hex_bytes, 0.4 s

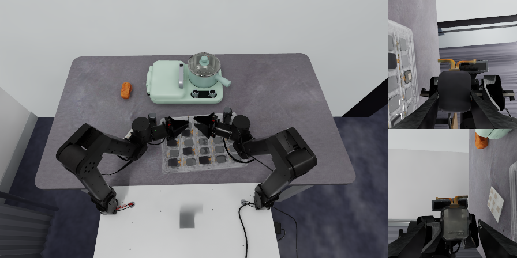R 23 751 441, -93 5 36, 6 100 2, 55. L -22 756 432, 93 7 37, 9 -99 -5, 34. Camera 916, 1 88 48, 100 -2 0

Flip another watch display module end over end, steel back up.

7BF7ED8AB84A8468A75EC83A8367CD7AB897749AFB
